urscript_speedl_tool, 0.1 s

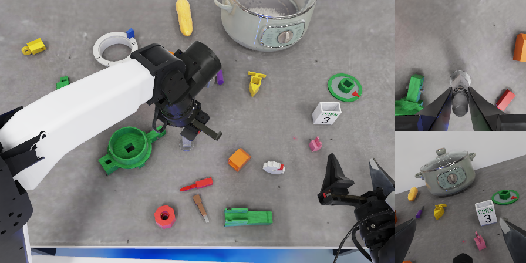R 287 542 223, -6 15 99, 94 34 1, 88. L -12 597 323, 13 98 18, 80 0 -60, 17. Camera 706, 1 89 46, 100 -2 0

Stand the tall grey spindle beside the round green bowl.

speedl(in_tool([0.000, 0.000, 0.000, 0.00, 0.00, 0.00]), a=5) # right
rq_move(0) # right
speedl(in_tool([-0.020, -0.003, 0.022, -0.02, 0.01, 0.11]), a=5) # left
rq_move(255) # left
